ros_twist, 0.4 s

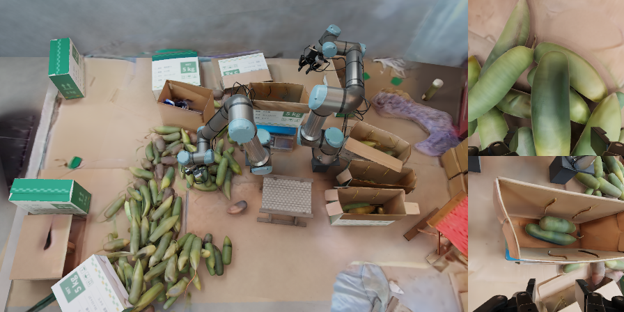R 434 -64 470, -11 40 -91, 7 92 39, 50. L -89 579 156, 21 -18 -96, -44 86 -26, 84. Camera -949 364 2039, 45 0 -89, 0 -100 0

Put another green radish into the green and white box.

right_twist: {linear: {x: 0.000, y: 0.000, z: 0.000}, angular: {x: 0.00, y: 0.00, z: 0.00}}
right_gripper: {position: 0.050}
left_twist: {linear: {x: 0.028, y: -0.019, z: -0.105}, angular: {x: 0.00, y: 0.02, z: 0.04}}
left_gripper: {position: 0.084}
